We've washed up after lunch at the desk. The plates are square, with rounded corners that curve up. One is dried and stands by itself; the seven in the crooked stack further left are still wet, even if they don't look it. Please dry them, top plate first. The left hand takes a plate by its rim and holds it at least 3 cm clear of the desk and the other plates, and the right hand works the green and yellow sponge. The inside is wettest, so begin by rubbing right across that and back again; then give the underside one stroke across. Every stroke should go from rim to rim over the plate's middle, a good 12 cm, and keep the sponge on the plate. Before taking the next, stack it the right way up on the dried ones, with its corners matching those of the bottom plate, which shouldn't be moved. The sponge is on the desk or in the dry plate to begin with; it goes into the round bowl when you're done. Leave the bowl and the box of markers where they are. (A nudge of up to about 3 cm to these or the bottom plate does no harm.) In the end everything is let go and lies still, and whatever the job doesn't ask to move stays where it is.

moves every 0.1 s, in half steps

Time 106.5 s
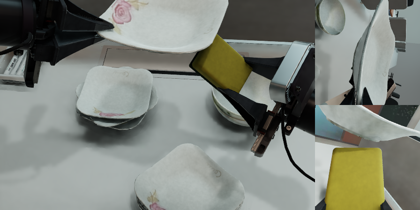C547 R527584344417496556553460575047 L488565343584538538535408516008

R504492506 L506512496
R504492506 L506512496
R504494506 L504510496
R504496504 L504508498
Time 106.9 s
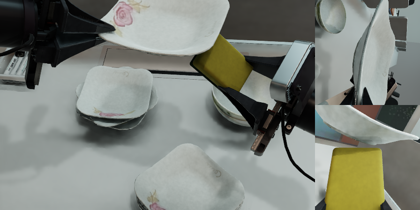C547 R528584344418495557554460574047 L489566343585539536535408517008

R502498504 L502504498
hold
hold
hold
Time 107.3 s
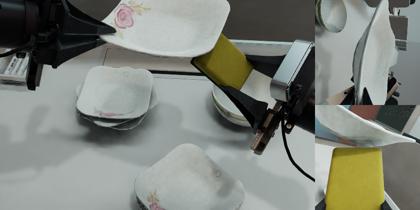C547 R528583344418495557554460574047 L489566343585539536535408517008

hold
R500488504498502500490
R502478506496502502490
R500472504
R500474500
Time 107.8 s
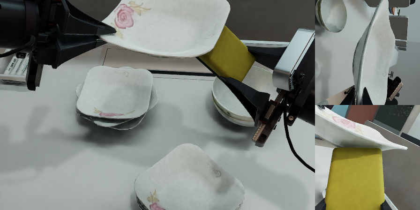C547 R528580345419495558555462574047 L489566343585539536535408517008

R482500499502508506490
R464522501509516511490
R450530500513522517490
R446520500515522519490
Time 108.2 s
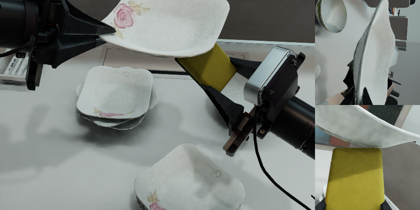C547 R521586345426488566565464567047 L489566343585539536535408518008

R452500503515524519490
R454488503515524519490
R458484503515526519490
R458486505515526519490
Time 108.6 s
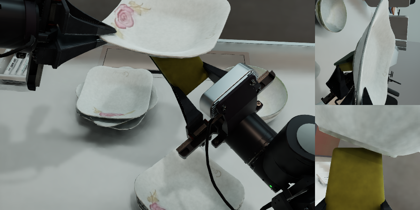C547 R511587346438476575578468554047 L489566343585539536535408518008

R448486504511526513490
R436484503507526508490
R458486499504518504490
R470490496504516502490
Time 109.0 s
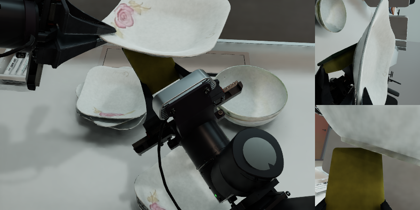C547 R501586347450472582586470542047 L489566343585539536535408517008

R468490498502520502490
R458494497500524502490
R458494497500524502490
R454480497500524502490
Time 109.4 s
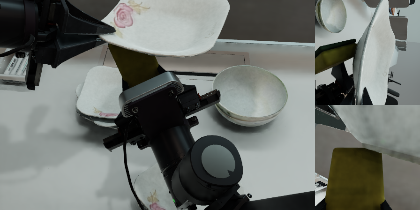C547 R496587347463473589591472530047 L489566343585539536535408517008

R448464496500524502490
R440452496502524502490
R446448498502526502490 L500506500
R468494500500520500490 L496506504
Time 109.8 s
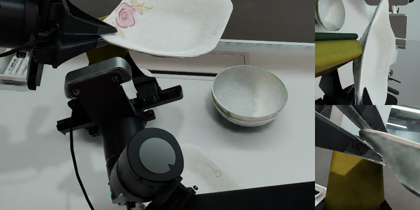C547 R484580347480473594596475513047 L489566342586538535535408517008

R484530497500508498490 L496504506
R499550486492494495490 L501508510500490496493
R506548472483482489490 L507504512501486490493
R515534459477472490490 L511506515505480488493
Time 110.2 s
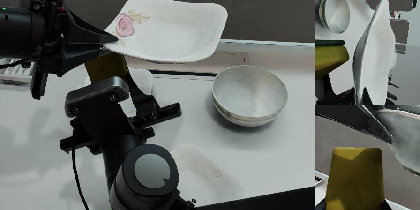C547 R485589344476481595594471518047 L489571343584539539533408522008

R519530451475466490490 L513502517507478487493
R530528446471464490490 L514510521513474491493
R536528443471464488490 L510516525518472497493
R542520443471462492490 L508524526525474506493
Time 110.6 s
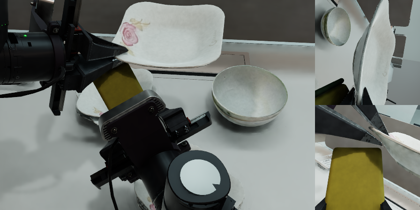C547 R493592334456499590586471541047 L492577346577537552530407522008

R544520443471462492490 L504528526531476514493
R523516462482474495490 L501510518525486510493
R528514464480476497490 L501512512523494514493
R543510457474472498490 L505526510523498518493
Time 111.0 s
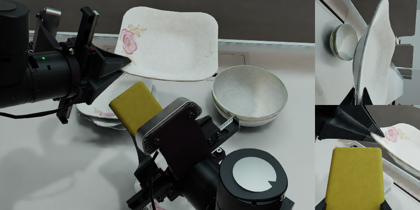C547 R500594327442511581577476559047 L492584348570537561538408513008

R559506454464472499490 L510548497518508523493
R559514456458476497490 L511554491510518521493
R562522464454482495490 L515550479503528516493
R564518469452488495490 L518552467495536510493
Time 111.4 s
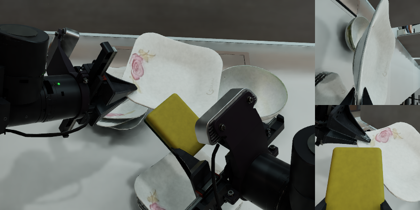C547 R513594322434529569571491570047 L494596345571546553551414506008

R566520475451492491490 L517554459488542505493
R567520477451494489490 L517554457486542501493
R567520479451494487490 L519550455486542495493
R565520479453492485490 L519548455485540493493
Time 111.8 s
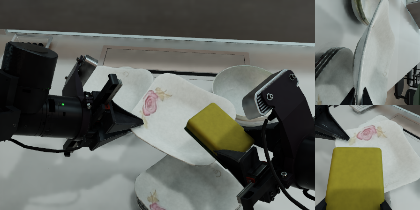C547 R527595320437552558571508570047 L496608337581551530553415503008

R563522480455488485490 L517544457487538491493
R559520480457486487490 L515536461491534489493
R535514480469486492490 L510518473497524490493
R527508478474486494490 L510512477499520490493
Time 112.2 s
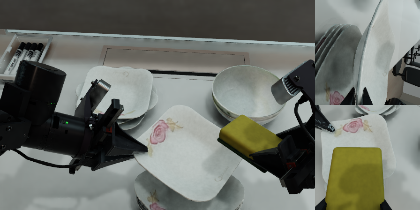C547 R538597320441568542570518569047 L498616331585550513551414501008

R525504482476486496490 L511512479499520490493
R527506484478488496490 L510516477497520490493
R517506483482490499490 L509508481499516492493
R511502483486490499490 L507502483501514492493
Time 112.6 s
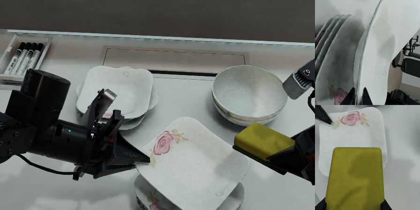C547 R544598319442575532568523569047 L499619329587549505549413498008

R509498485486490501490 L507502485501512492493
R509498487486490501490 L507504485499512492493
R507500487486492501490 L505504486499512492493
R507500485488492503490 L505502486499512490493
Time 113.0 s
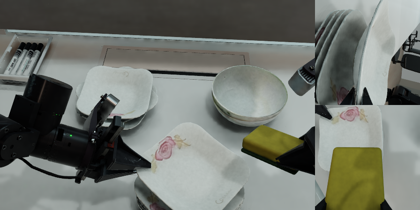C547 R547598319443579525567526569047 L499622328588547502547412496008

R507498487488492503490 L507502483499512492493
R503498488490494503490 L507498485499510492493
R495498488494494504490 L505494488500508494493
R493498488496496504490 L505492490500506494493
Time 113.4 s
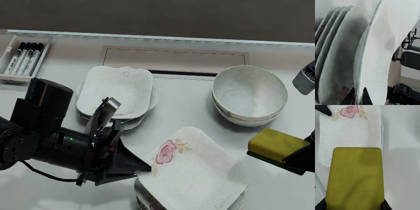C547 R548598318444580521566528570047 L499623327589546500546411495008

R493496490496496504490 L505490490500506494493
R493496490496496504490 L505490490500506494493
R493498490496496504490 L505490490500506494493
R493498492 L503492492500506496493
